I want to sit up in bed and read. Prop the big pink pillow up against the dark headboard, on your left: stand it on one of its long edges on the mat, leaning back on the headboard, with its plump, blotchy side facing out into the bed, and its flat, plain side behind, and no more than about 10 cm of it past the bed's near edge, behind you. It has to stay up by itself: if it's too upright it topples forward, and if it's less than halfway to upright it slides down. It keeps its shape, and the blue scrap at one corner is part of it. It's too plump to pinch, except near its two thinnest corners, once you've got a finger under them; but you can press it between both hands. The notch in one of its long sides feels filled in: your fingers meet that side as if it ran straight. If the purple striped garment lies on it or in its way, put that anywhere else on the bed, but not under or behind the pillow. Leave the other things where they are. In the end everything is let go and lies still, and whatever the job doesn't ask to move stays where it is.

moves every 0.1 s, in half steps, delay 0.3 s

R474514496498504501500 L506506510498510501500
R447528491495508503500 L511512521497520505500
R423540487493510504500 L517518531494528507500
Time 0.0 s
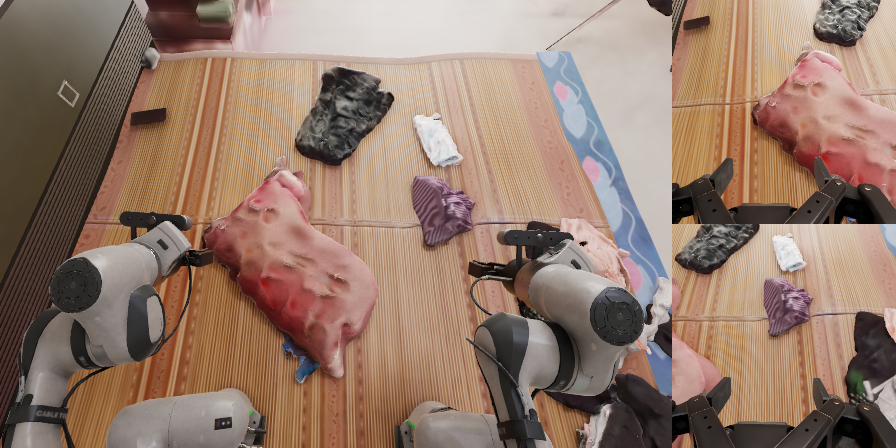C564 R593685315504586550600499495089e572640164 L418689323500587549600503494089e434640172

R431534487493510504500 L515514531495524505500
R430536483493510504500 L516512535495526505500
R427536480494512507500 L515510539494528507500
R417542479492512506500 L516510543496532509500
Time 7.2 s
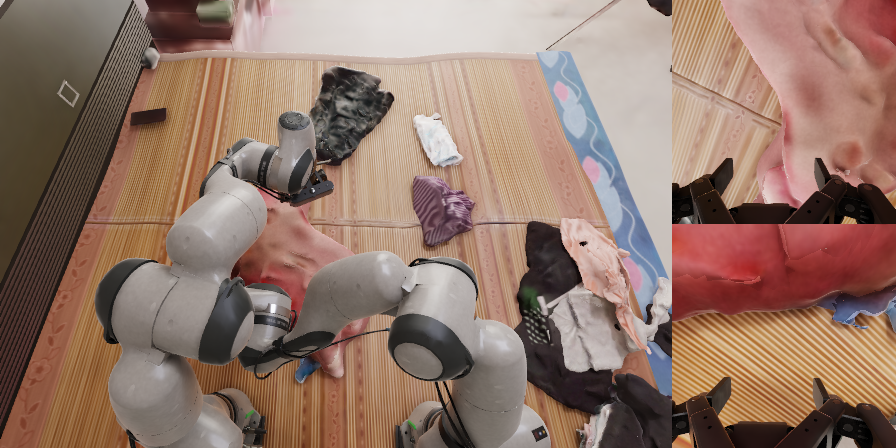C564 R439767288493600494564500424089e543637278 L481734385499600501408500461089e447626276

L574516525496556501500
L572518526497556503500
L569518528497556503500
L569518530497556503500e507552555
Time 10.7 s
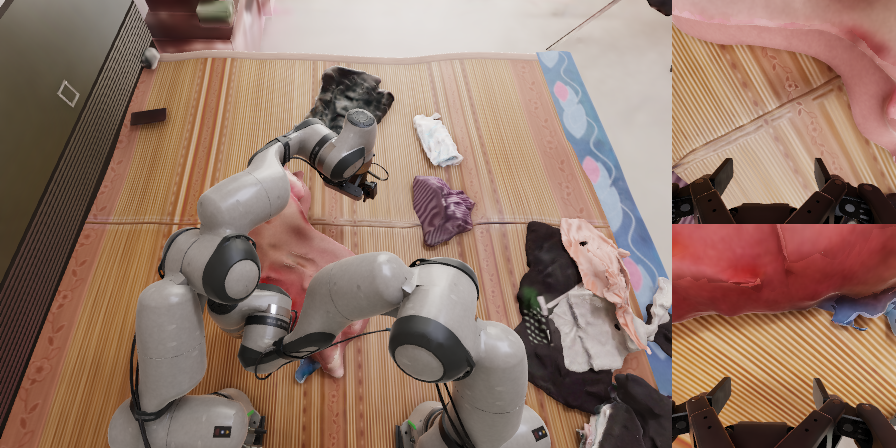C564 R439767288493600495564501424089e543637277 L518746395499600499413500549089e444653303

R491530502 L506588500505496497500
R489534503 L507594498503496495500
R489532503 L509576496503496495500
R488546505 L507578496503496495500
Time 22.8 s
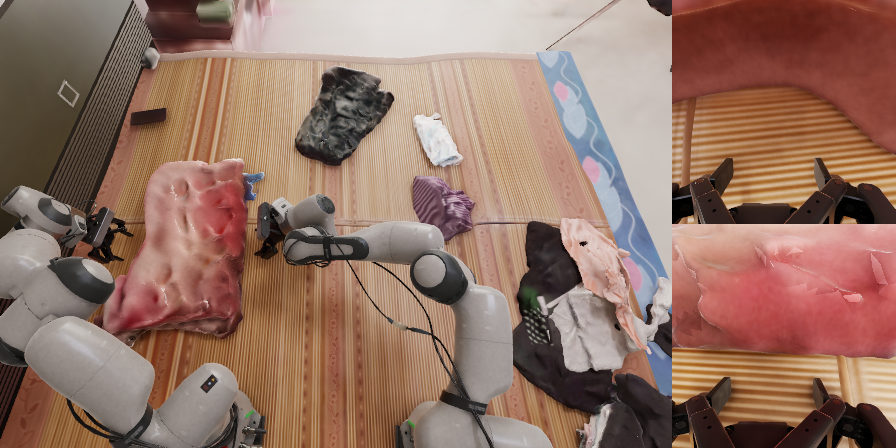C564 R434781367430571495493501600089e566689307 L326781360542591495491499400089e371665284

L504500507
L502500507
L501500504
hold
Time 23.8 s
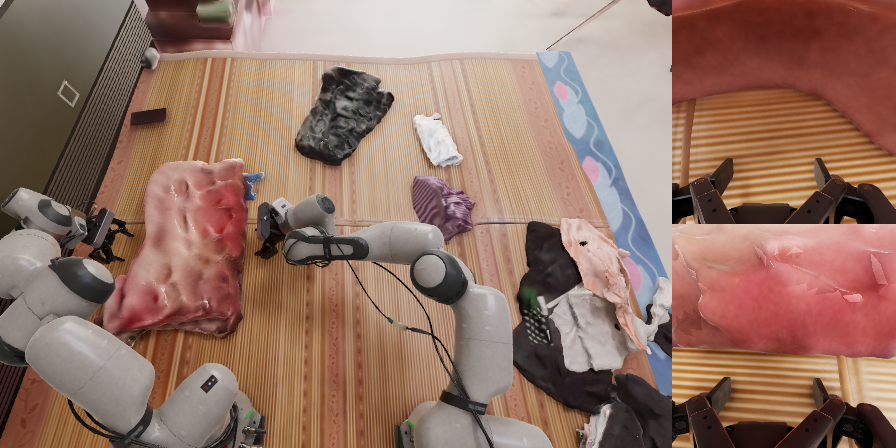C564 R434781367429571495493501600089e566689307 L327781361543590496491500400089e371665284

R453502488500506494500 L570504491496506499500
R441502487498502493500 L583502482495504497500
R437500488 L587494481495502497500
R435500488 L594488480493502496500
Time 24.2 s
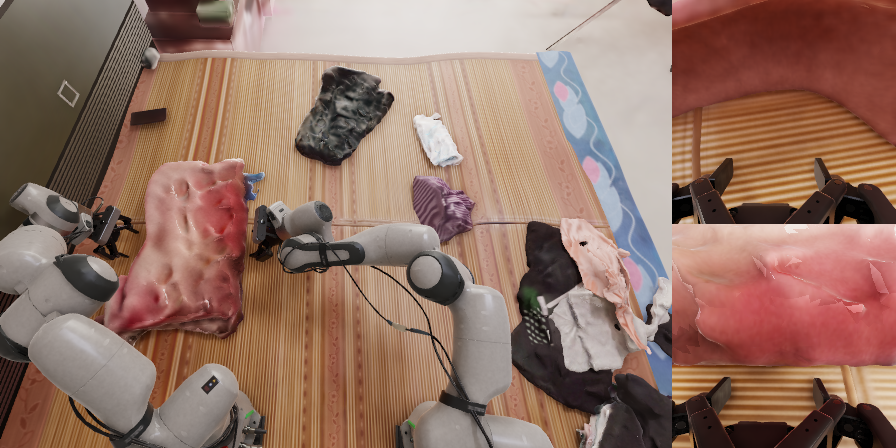C564 R430781366428569500499500600089e564688307 L330781364540592496485502401089e372663285

R438500483498500500500 L593468482491502496500
R442500477 L595450484490500498500
R444500476 L598426485488500499500
R446500476497500503500 L600404486487500503500
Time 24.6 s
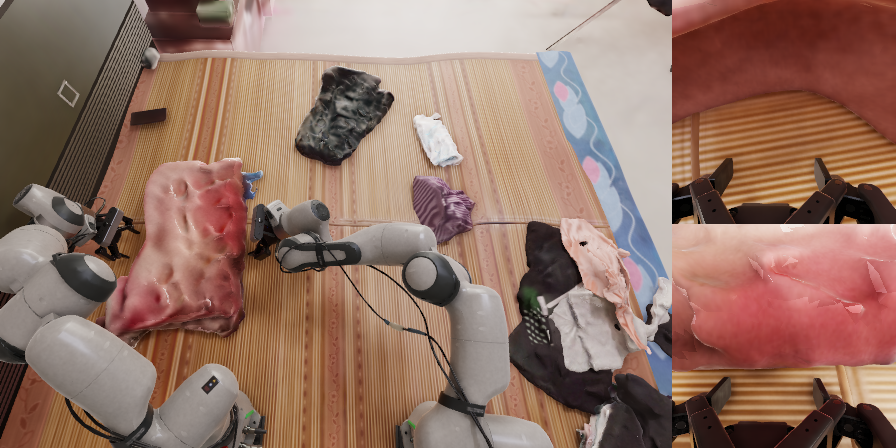C564 R429780368429570501500499600089e562688307 L330781363535594497484503401089e374659284

R449500475 L606386487486498505500
R447500474497500505500 L607408485485498500500
R449500475497500505500 L609410478485498502500
R449500475496500507500 L606438471484502498500
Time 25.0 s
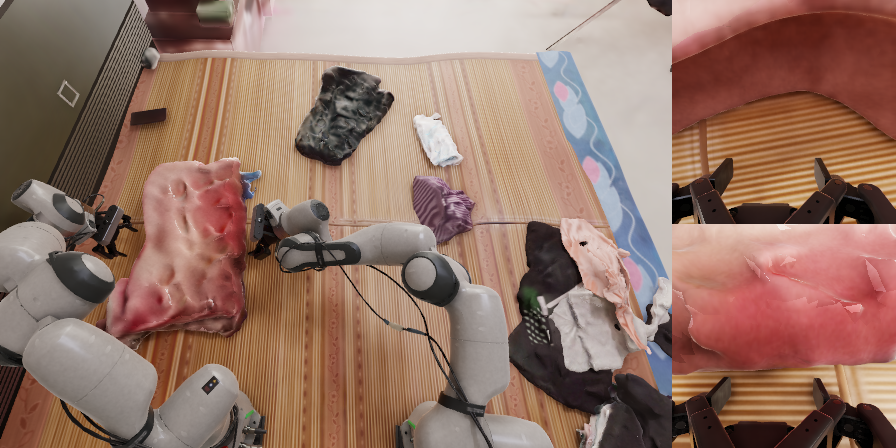C564 R430780368429571501500499600089e562688307 L331774364530595498484503401089e377653282

R451500475496500507500 L606430471485506502500
R453500474498500510500 L612418472486506505500
R453500474498500510500 L612420472486506505500
R453502474497498512500 L618414472486506505500
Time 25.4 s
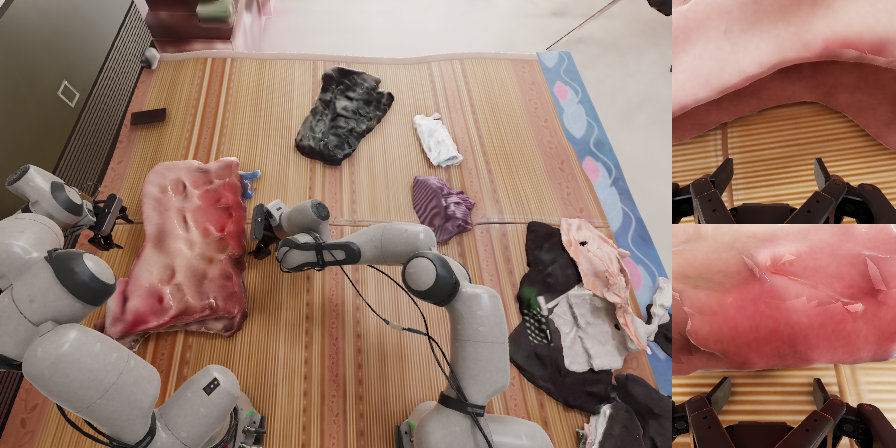C564 R430780368429570501500499600089e562688307 L333762365524597498488501401089e383643280

R453502474497498512500 L623412471486506507500
R452502476497498512500 L619426470486506505500
R452502476497498512500 L623424469486506507500
R453502474497498512500 L628426468486506507500
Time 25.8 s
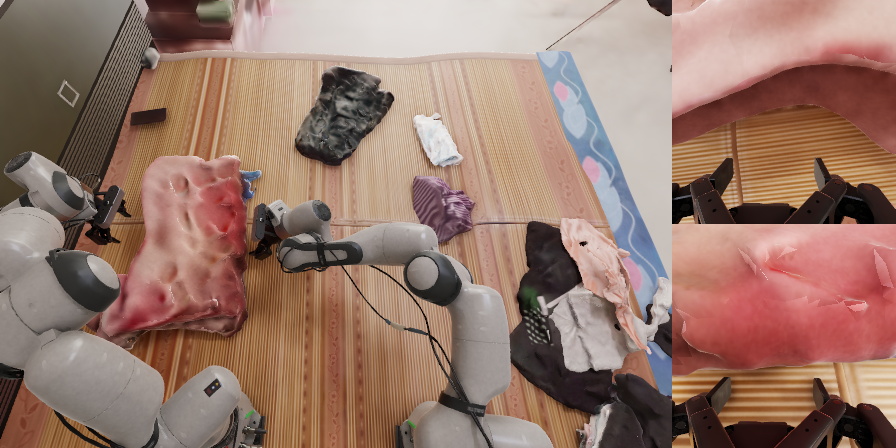C564 R431780368428570501501499600089e563688307 L337751365516599497489499401089e390636277

R451502473497498512500 L624436467486506507500
R455502474497498514500 L628436468486506507500
R459502475499498514500 L630434467484506508500
R459502475499498514500e488526499 L624446467484506506500
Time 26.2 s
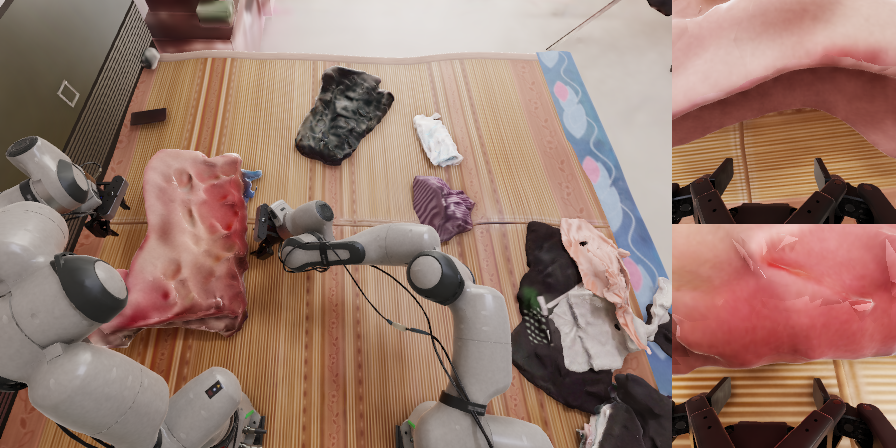C564 R432780368427569501501499600089e565689307 L343737366507600497489498401089e399628272

R463500474499498512500e490522500 L628444466484504506500
R467500475497498512500 L630444467484504508500
R469498476498498510500 L624454465484504506500
R473498477498498510500 L626452466484504508500
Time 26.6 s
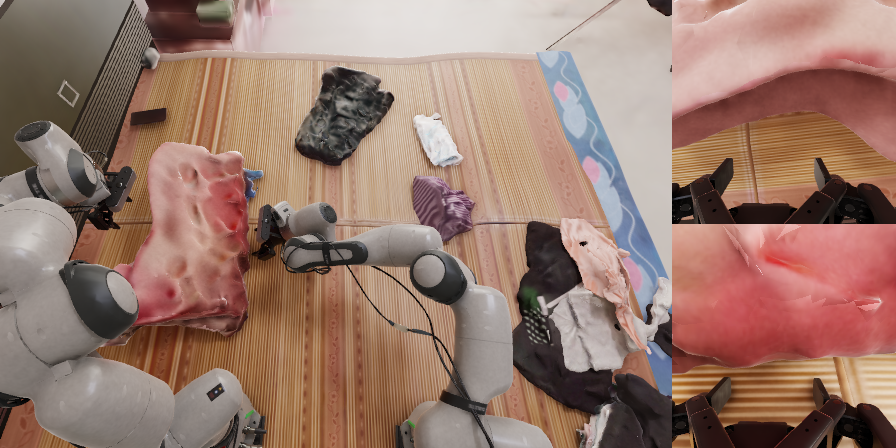C564 R432781368425567501501499600089e567690308 L349727366499600497490497401089e406623267

R477496478499498512500 L629452464483502510500
R476494480499498512500 L618462466483502510500
R482494481497498512500 L622462467483502510500
R488496481498496510500 L622462467484502513500
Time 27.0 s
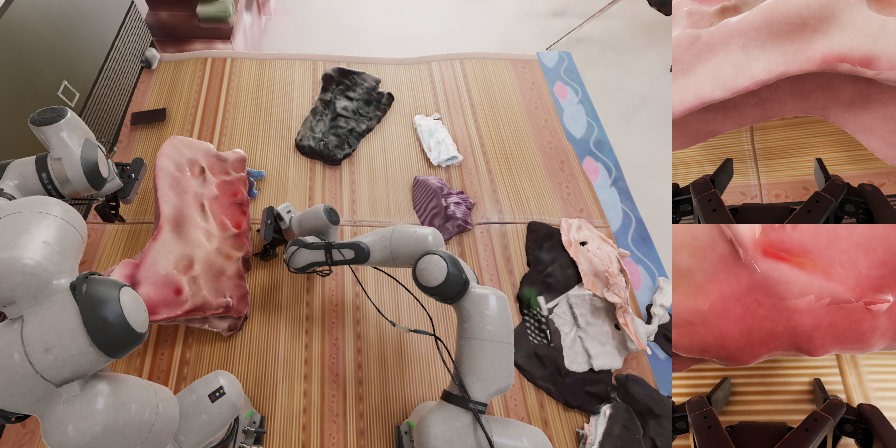C564 R434782367424565501501500600089e568691308 L358717366492600496490496401089e413618262

R488496483498496510500 L612470466485502511500
R496498483498496510500 L615470467484502513500
R502498484498498508500e518512500 L615470467484500515500
R503498486498498508500e516508500 L607476469484500513500
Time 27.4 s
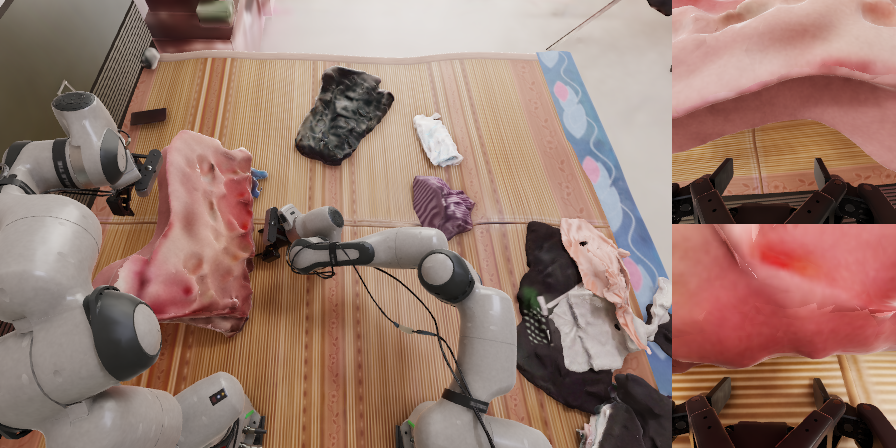C564 R436782367422563501501500600089e571692308 L369707366484599495491494401089e419616258

R507498487498498508500 L609476469486500515500
R511500488500498506500 L608476471486500515500
R513500489500498506500 L600482471488500516500
R513500491499498506500 L602482472488498514500
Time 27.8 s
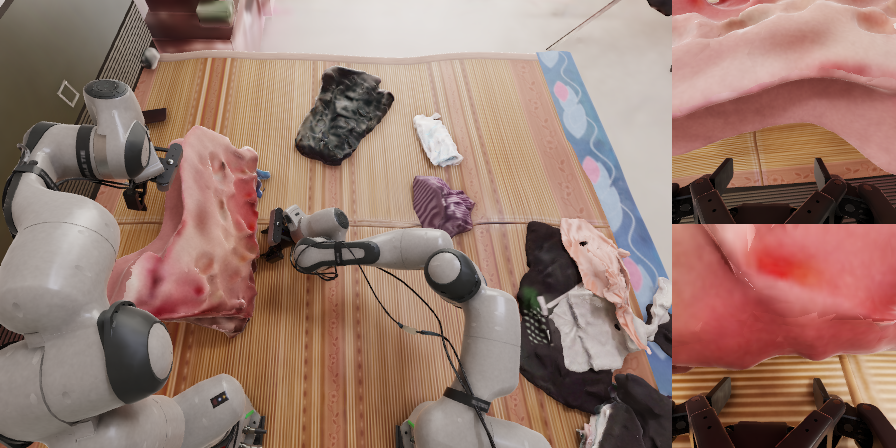C564 R438782366421561501501500600089e575693308 L381700366477597494492492401089e424614254

R512500493499498506500 L603480474488498514500
R508500494499498506500 L593484474486496513500
R507500496 L597486477487496509500
R509500496 L593482484490494508500
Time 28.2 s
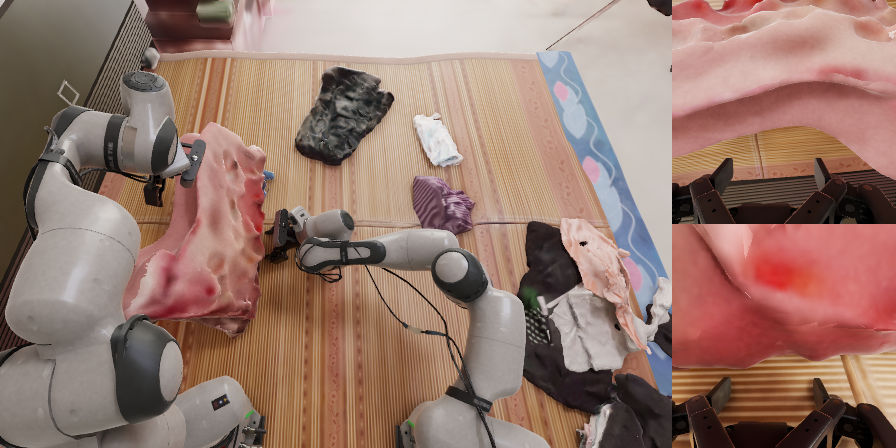C564 R442782365419559501501500600089e579693308 L395693365469595493493491401089e428613251

R509500496 L570474493492494506500
R512500495e511496499 L567466496495492505500
R513500497e511494499 L566468500495492505500
R515500498 L565472502495492503500
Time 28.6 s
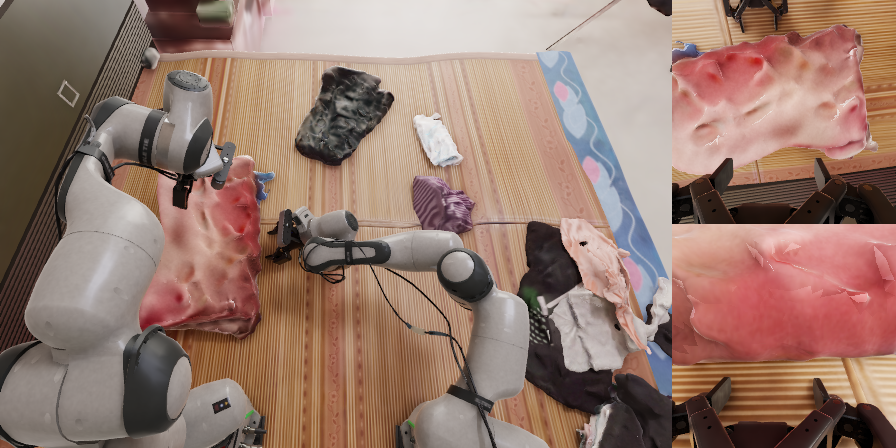C564 R444782365419558501501500600089e582694307 L411692362467594489494487401089e431613250

R513500497 L549480504495492503500
R513500497 L542484504496492501500
R511500499 L534488502494494500500
R509500498 L534488502494494500500
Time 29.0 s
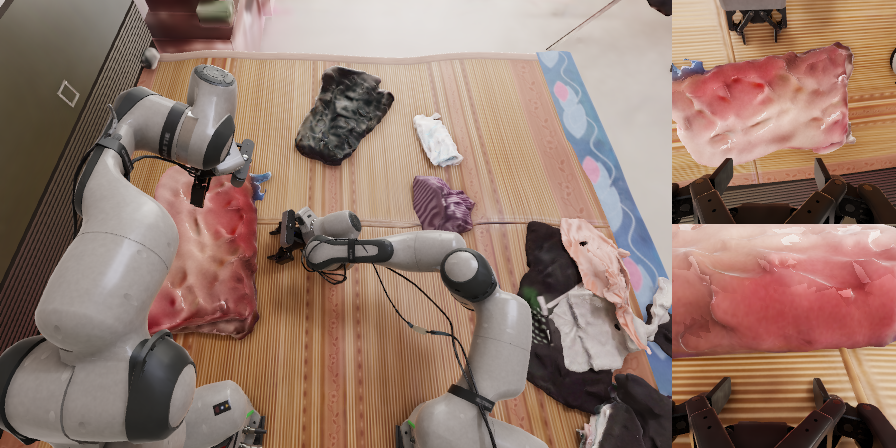C564 R445781365418557500500500600089e583694307 L420689362466593489495486401089e432613251

R509500498 L532488502496494501500
R509500498 L528488503496494501500
R509500498 L524488502496494501500
R507500498 L520488501496494501500
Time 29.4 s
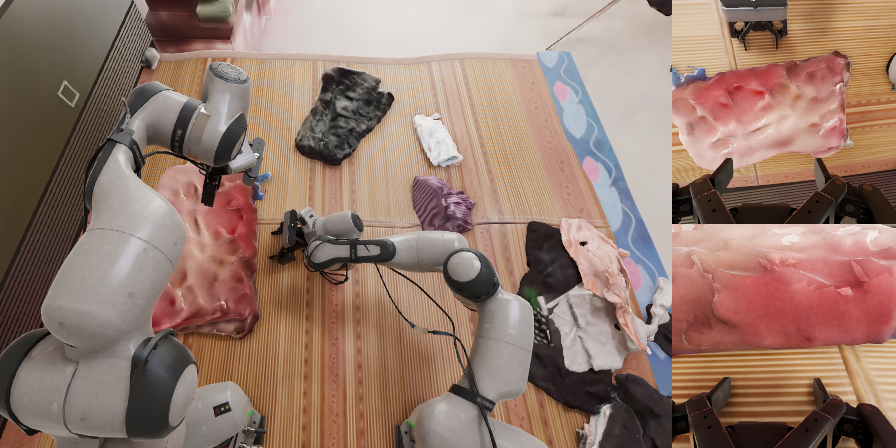C564 R447781365418557500500500600089e585694307 L426688362466593488496486401089e433614252

R507500498 L520490501496494501500
R506500500 L520490501496494501500
R506500500 L516490500496494501500
R506500500 L510490500496494501500
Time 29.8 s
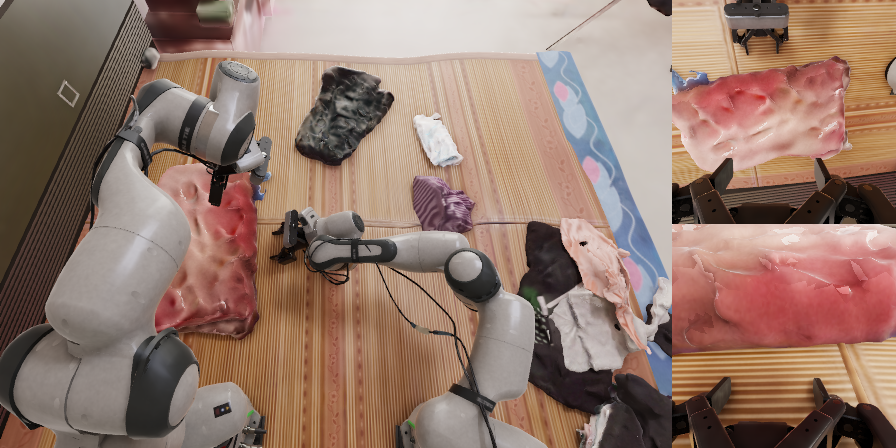C564 R447781365418557500500500600089e585694307 L430688362466593488497486401089e433614253

R504500499e494484500 L506490501494494500500
R504502499e494484500 L502490500494496500500
L502490500496496501500
L502490500
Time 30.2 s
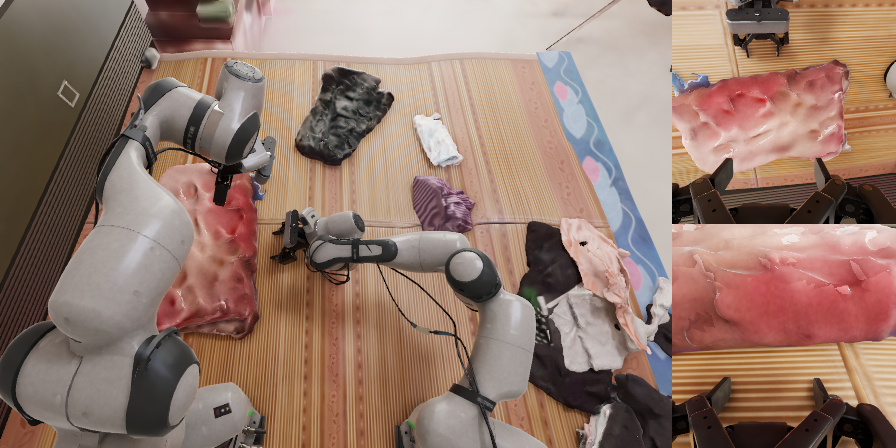C564 R448781365418557500501500600089e586694307 L432688362466593488498486401089e433614253

L501492502
R499504498 L500494502
hold
hold
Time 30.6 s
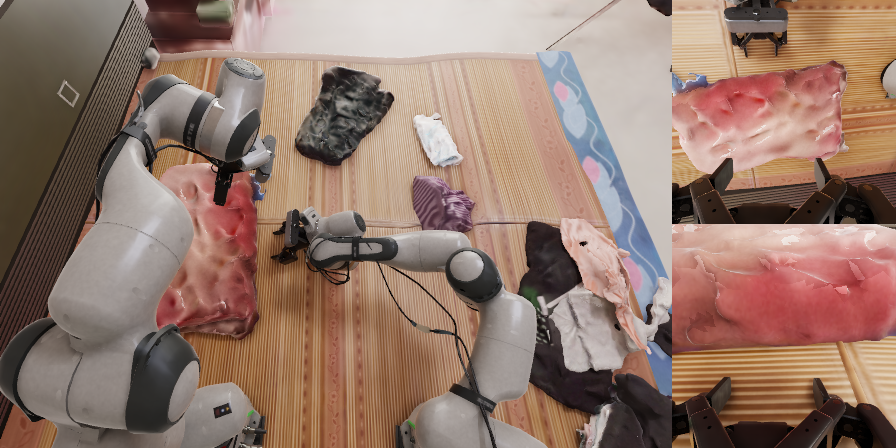C564 R448781365418557500500500600089e585692307 L432687362466593486499485401089e433614255

hold
hold
hold
hold
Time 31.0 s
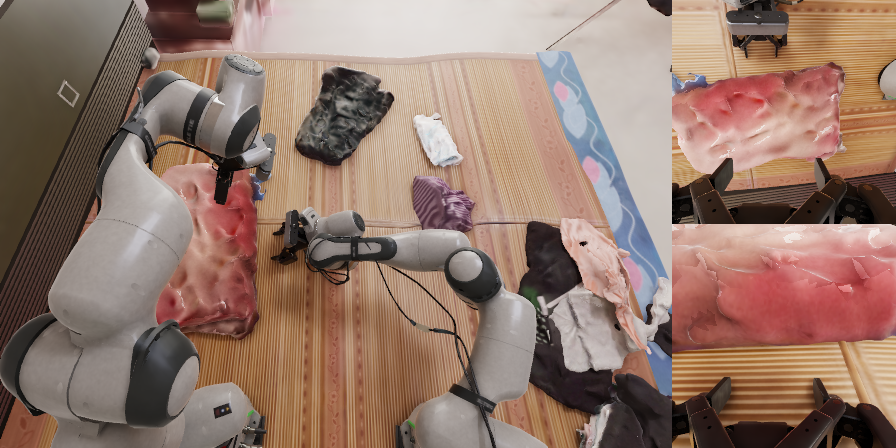C564 R448781364418558499500500600089e585691307 L433687362466593485500484401089e432615256

hold
hold
hold
L474516498501500496500
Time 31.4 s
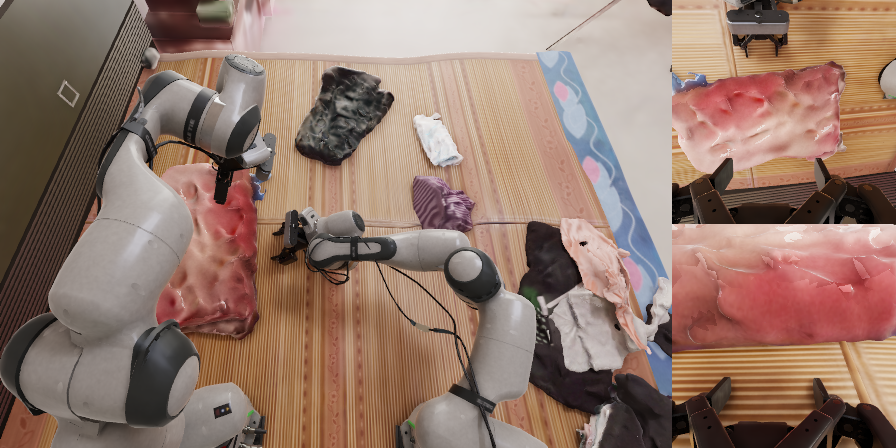C564 R448781364418558499500500600089e585691307 L432687362466593485500484401089e432615256

R498500501500500498500 L449530498500500492500
L425546496501500488500
R496500499 L433542498503502486500
R497500497499500496500 L431546495504504483500
R497500497 L434546492506504483500
R497500497500500494500 L428548490507506481500
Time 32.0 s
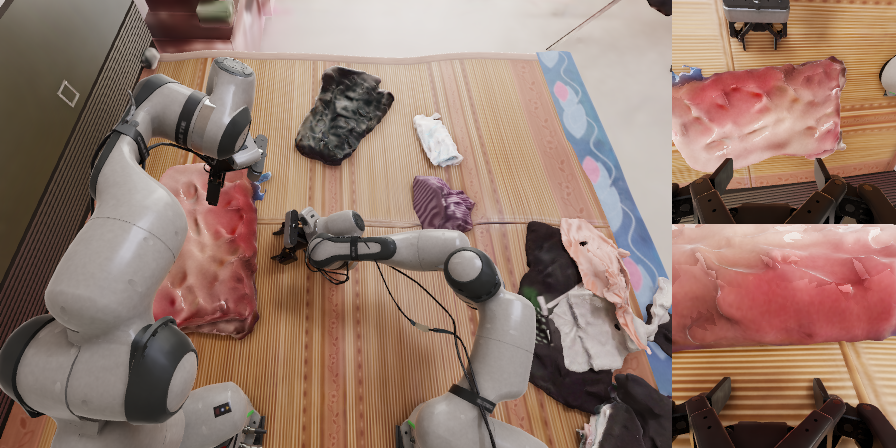C564 R448782364418558500500500600089e584691307 L425690363467593484501483401089e431615256

L445538490506504483500
R499500496498500493500 L441540489506504483500
R499500496498500493500 L438542491508504484500
R499498496498502493500 L430548491509504482500
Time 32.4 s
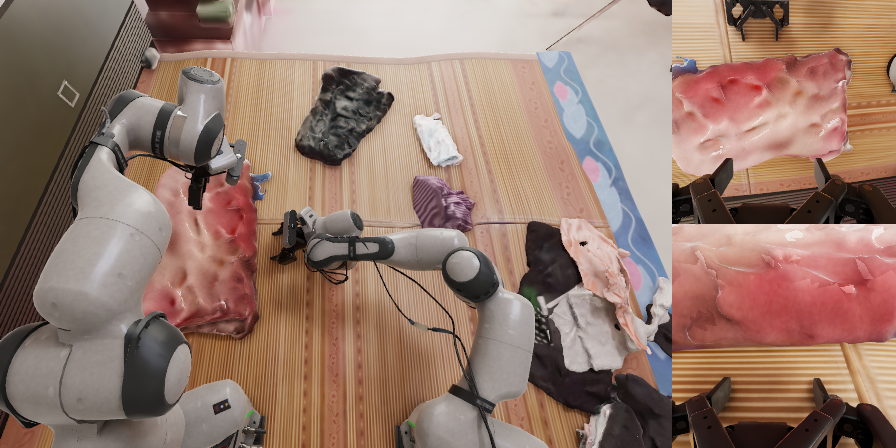C564 R448782364419559499499499600089e583690307 L414696363472595483500483402089e429614255

L445538490508504484500
R499498496 L440540491508504484500
R499500496497500495500 L438542493508504484500
R499500496 L431546495509504482500
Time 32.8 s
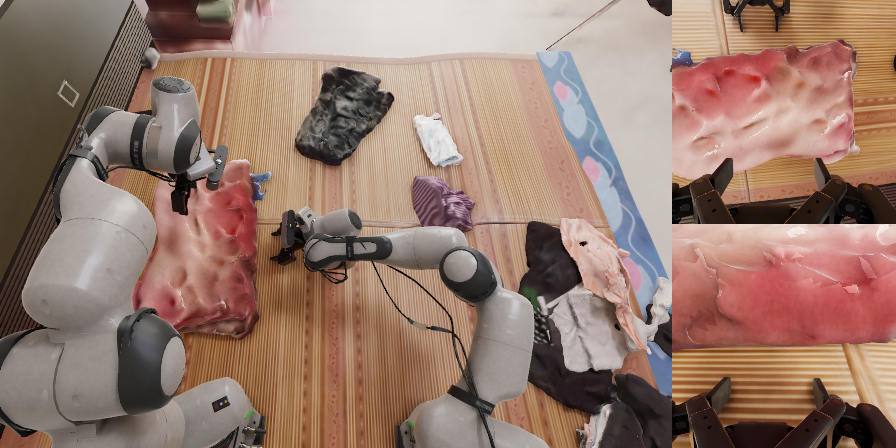C564 R447782364421561499498499600089e582688307 L403703362478596484498483401089e427614255

R497500495 L445540497508502484500
R497500495499500496500 L442544500509502482500
R497500495 L437548503509502482500
R497500495499500496500 L429552503509504482500
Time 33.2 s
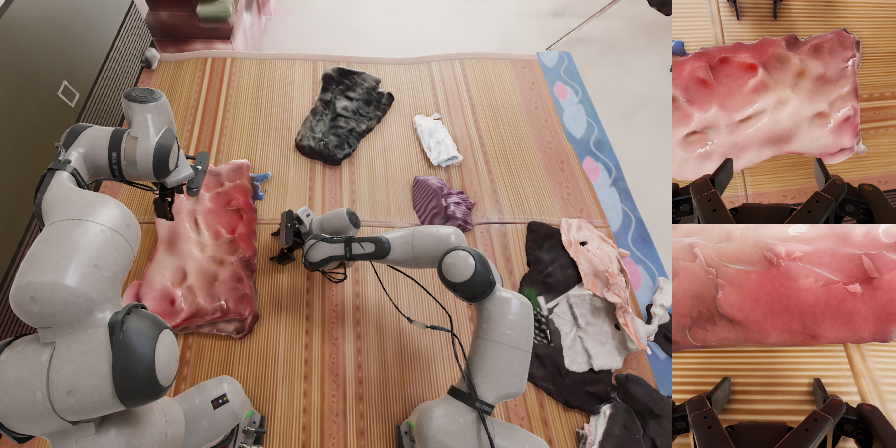C564 R447782364422563499498500600089e580686307 L392708360483597485497484401089e425615255

R497500497 L441544504508502484500
R499500496501498496500 L439546505508502484500
R499502496 L436546507508502484500
R497502495499498496500 L428548509509502482500
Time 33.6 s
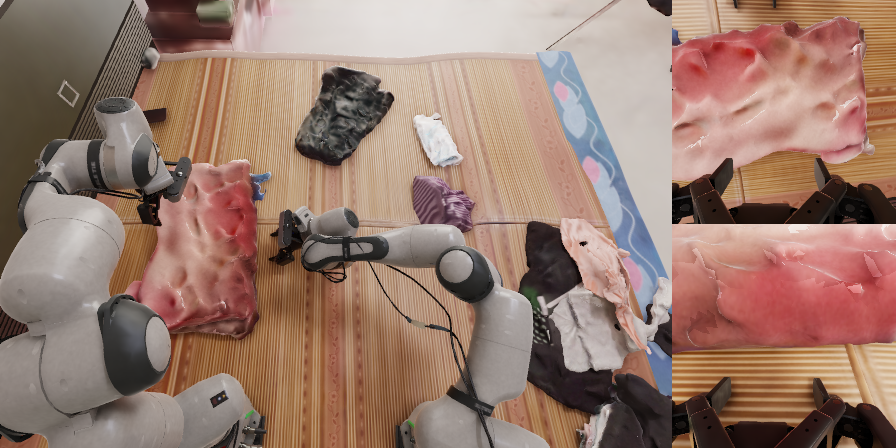C564 R447782363423564498498500600089e579685307 L384713360488598486496485401089e422615257

R497502495 L442540510510502484500
R497500495 L437540513510502484500
R497500497499498496500 L432540516510502484500
R497502497 L422544516511502482500
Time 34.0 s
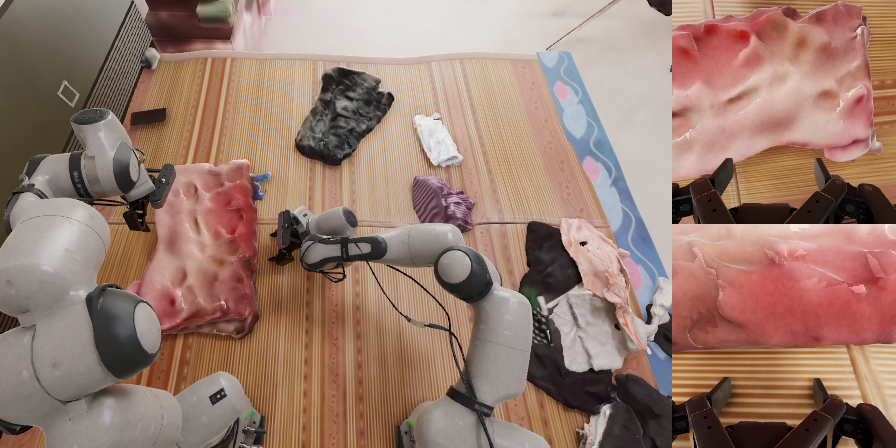C564 R447782363424565498498500600089e578684307 L374720358494599486495485401089e417617260

R497502497 L434536516510500484500
R497502497501500496500 L430540517510500484500
R497502497 L427540519510500484500
R497502497501498496500 L419544519510502484500
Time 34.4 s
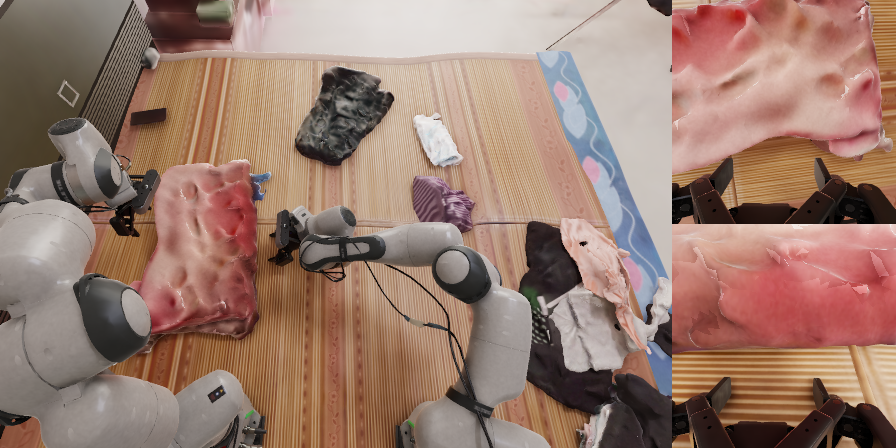C564 R446781362425566498497501600089e577682307 L364726357500599487493487401089e412619263

R497502497 L432536518510502486500
R497502497499500496500 L428540517510500486500
R497502497 L425542518510500486500
R497500497499498496500 L418544516510500484500
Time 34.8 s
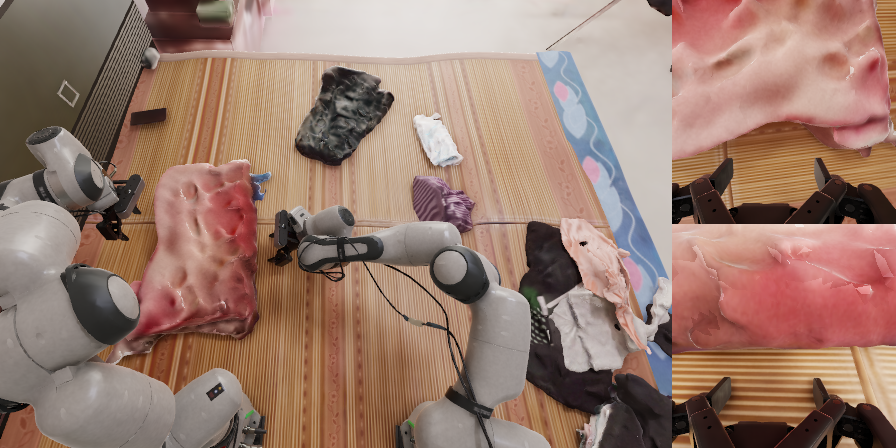C564 R446781362426568497497500600089e576681307 L354732357506599487492488401089e405622267

L430536516510500486500
R499500498501498496500 L429538513508500485500
R499502496 L427542513508500484500
R499504496499498496500 L421546511507500481500
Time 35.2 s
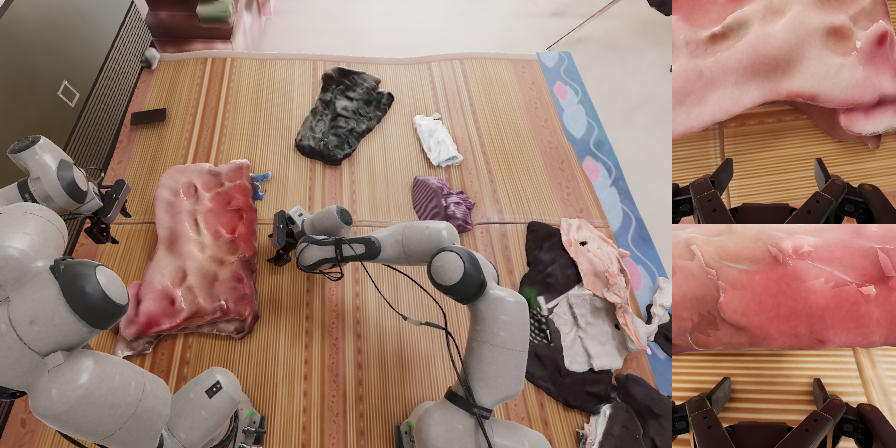C564 R445782362428569497497500600089e574680307 L344738357511599489491489401089e398627271

R497502495 L440534510506500485500
R499506498 L462550511506500483500
R499508498 L489564512507500481500
R500510498 L501560511507500481500
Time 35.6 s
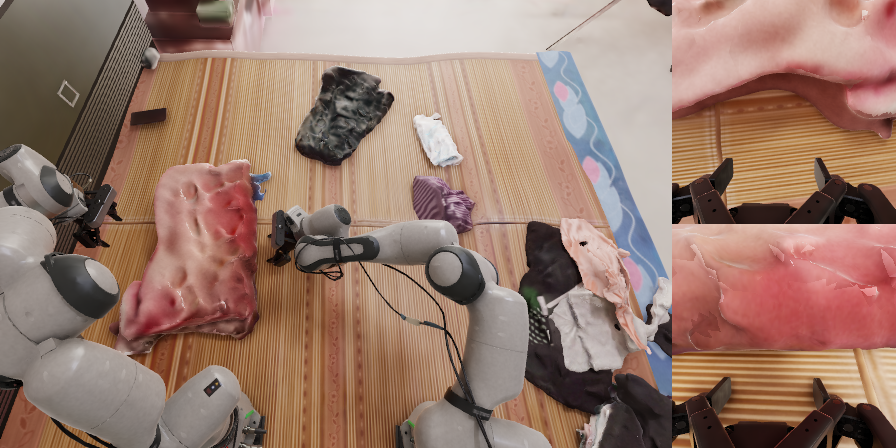C564 R445782362429570497496500600089e573679307 L334745357516598490491491401089e391633274

R500512498 L504572509507500479500
R499512498 L501578511509500480500
R499512498 L500566510511500482500
R499516498 L499570512511500482500
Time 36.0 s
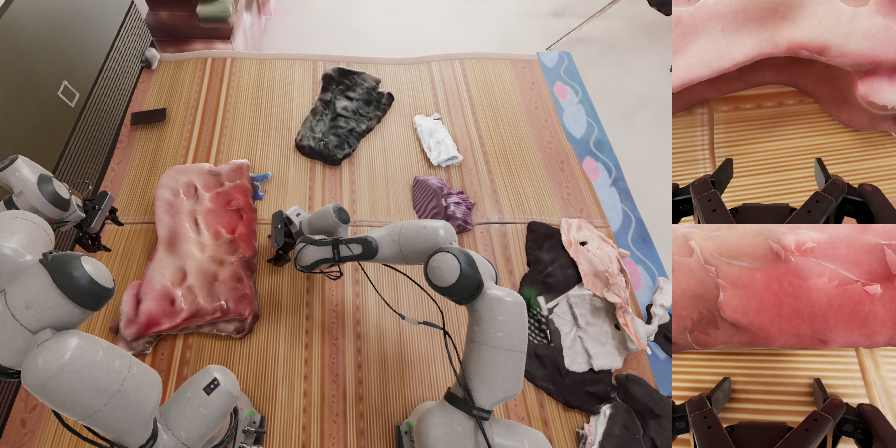C564 R445782362430571497496500600089e573679307 L332754357523597490490492401089e385640277

R499518498 L497568514511500482500
R499520498 L496564516510498484500
R499520498 L494546517511498488500
R499522498 L494538517511498488500
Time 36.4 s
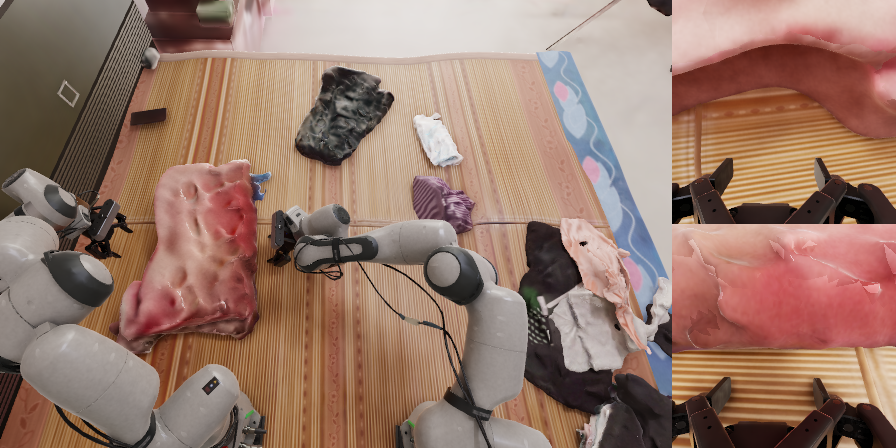C564 R445782362430571497496500600089e573679307 L334765357531595489488493401089e381646280

R499524498 L492532516511498490500
R499524498 L492528515511496490500
R499526498 L493526513511496490500
R499526496 L493522513510496492500
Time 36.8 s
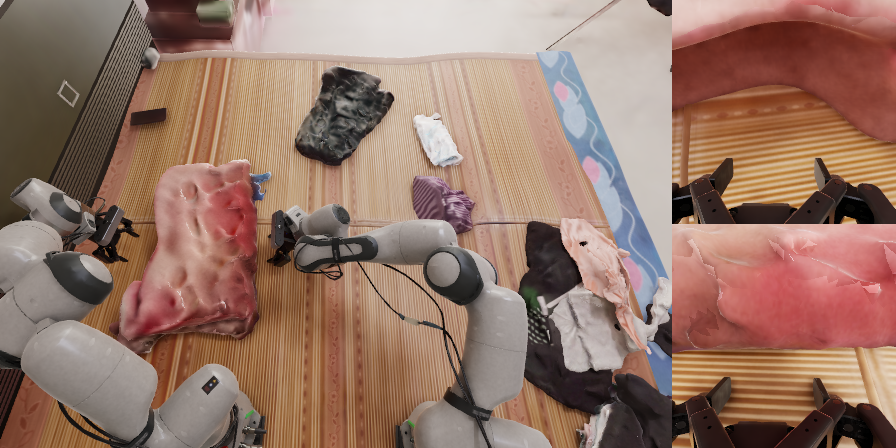C564 R445782362430571497496500600089e572679307 L335774357536593490487494401089e377652282

R499526496 L493520511510498492500
R499528496 L493518513510498492500
R499528496 L493518513508498492500
R499528496 L493516511508496494500
